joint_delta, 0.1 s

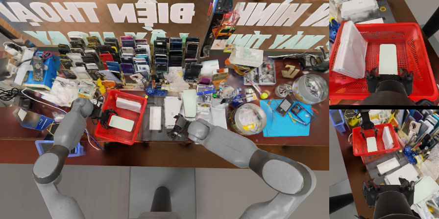R joints 57 61 -118 102 103 -21 -8, 489 -49 180, 18 38 -91, 90 -43 0, 89. L joints -12 -50 77 -46 -25 -21 64, 528 295 25, -12 -40 -91, -96 27 1, 84. Camera 347 -19 1275, 20 0 -98, 1 -100 0

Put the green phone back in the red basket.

R500500500500500500500501 L500498500502499500501506
